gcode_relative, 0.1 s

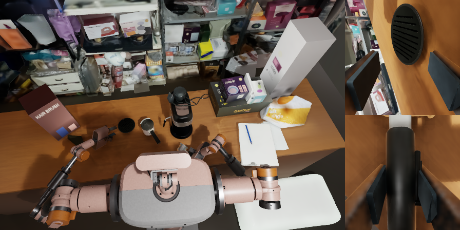R 307 -161 26, 22 28 -94, 79 -61 0, 27. L 499 350 73, 65 -55 -52, -40 33 -85, 49. Camera -150 -23 1301, 52 -2 -85, -6 -100 -1

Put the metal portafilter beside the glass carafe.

T1 G91 G1 X0.6 Y-0.4 Z-0.2 A0.0 B0.0 C0.0 S0.0
T2 G91 G1 X0.0 Y0.0 Z0.0 A0.0 B0.0 C0.0 S47.4
